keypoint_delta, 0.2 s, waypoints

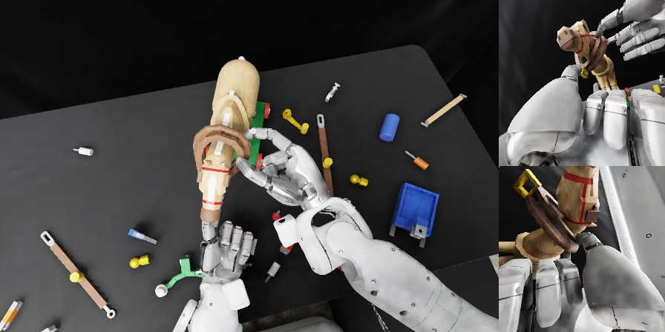R -12 500 203, -96 -19 20, -15 -22 -96, 27, tips -40 -83 193, -38 -119 195, -18 -80 94, 2 -81 88, 23 -81 82. L -57 592 137, 14 -68 72, 24 73 64, 47, tips -45 73 197, -43 128 197, -17 77 97, 3 78 91, 24 78 85. Camera 727, 0 94 34, 100 0 0

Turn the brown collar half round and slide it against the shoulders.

R500500500496494474504506526t500500500i500499500 L502500505504499499501494492t500501500i500499500
